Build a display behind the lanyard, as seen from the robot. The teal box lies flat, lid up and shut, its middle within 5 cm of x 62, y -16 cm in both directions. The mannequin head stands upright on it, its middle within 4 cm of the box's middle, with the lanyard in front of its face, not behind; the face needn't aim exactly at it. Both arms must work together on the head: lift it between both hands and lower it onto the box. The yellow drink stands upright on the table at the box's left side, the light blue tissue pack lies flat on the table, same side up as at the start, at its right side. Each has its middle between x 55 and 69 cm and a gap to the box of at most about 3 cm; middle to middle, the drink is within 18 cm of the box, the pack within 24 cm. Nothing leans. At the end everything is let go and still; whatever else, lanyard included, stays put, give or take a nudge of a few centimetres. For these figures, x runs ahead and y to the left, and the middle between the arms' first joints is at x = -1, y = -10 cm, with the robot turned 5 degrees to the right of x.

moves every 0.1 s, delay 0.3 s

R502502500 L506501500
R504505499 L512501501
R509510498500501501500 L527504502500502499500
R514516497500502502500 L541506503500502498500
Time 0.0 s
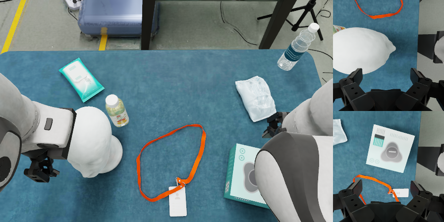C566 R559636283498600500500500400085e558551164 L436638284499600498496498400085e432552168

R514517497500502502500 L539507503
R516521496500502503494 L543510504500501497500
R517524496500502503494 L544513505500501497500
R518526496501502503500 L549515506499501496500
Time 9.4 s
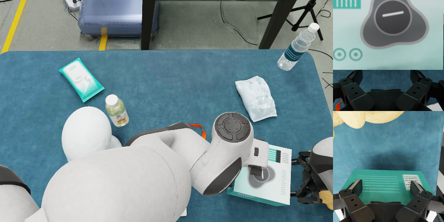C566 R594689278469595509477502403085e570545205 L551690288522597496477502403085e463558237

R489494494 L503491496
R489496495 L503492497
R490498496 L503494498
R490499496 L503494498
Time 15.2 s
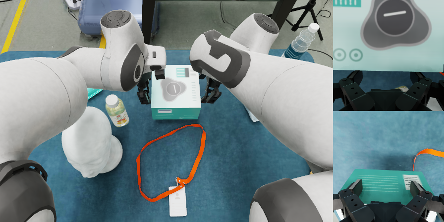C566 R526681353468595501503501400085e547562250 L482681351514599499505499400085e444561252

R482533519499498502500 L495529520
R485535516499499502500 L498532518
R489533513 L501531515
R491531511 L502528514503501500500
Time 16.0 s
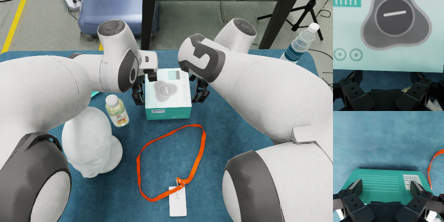C566 R521695358468595496505498400085e544572259 L477696355513599498507497400085e444568260

R498511511502499502500 L498506511504502499500
R501509511503499502500 L495504511504502500500
R501509511502499502500 L495504510503502500500
R504508511502499502500 L493503508503502500500
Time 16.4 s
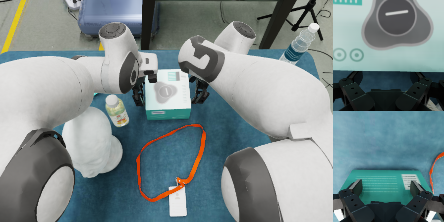C566 R521697358467594496505498400085e544573260 L477697356514599498507497400085e444570261

R507507511 L490503507
R509506511 L488502506
R510506511 L487503505
R512505510 L486503503
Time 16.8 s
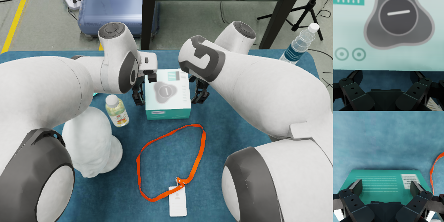C566 R521697358467594496505498400085e545574261 L477697357514599499508498400085e444570262

R512506510 L487504502
R511506509 L488504501
R510506509 L489504500
R509506508 L490504500
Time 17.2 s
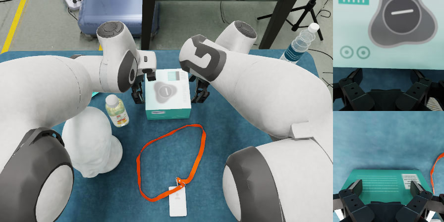C566 R522696359466594497505498400085e545574261 L476696358514599500508499400085e444570262

R509506508 L490504500
R509506508 L490504500
R509507508 L491504500
R507507507 L493505499
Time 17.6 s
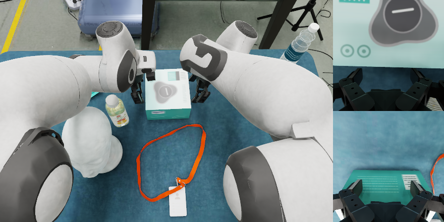C566 R522696359466594497505499400085e545574261 L476696358514599500507499400085e443570262

R503506505 L496504498
R500504503 L499503498
R498502501 L500502499
R498500500
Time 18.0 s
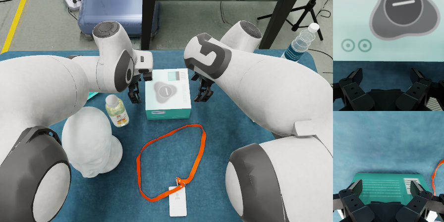C566 R525697361465594497506499400085e546575262 L473697358514599501506500400085e443570262

R498499500
R498498499
R499499499
hold
